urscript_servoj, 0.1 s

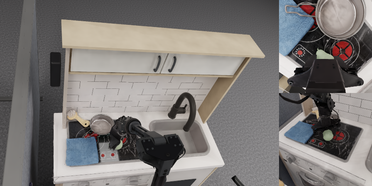R joints 5 11 33 1 38 -41, 295 27 39, 13 0 -99, 71 -70 9, 38. Camera -208 243 886, 63 -30 -72, -18 -96 24
servoj([0.0916, 0.1851, 0.5755, 0.0103, 0.6572, -0.7233])
rq_move(80)

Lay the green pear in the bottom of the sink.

servoj([-0.0051, 0.0505, 0.5504, -0.0143, 0.7425, -0.5636])
rq_move(111)
